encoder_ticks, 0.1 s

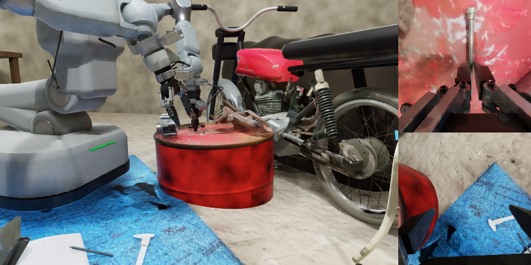R joints 0 26 -45 119 138 -29 61, 451 -177 148, 34 20 -92, 0 -98 -21, 101. L joints 124 38 -43 -115 -106 32 -16, 326 325 27, 4 4 -100, -58 -81 -6, 7. Camera 723 -948 267, -28 94 -19, 96 29 0
2049,2345,1531,3398,3621,1724,2737,101,3454,2485,1559,743,839,2407,1872,7

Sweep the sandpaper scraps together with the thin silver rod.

2049,2345,1531,3398,3621,1724,2737,101,3460,2519,1574,748,818,2379,1873,20
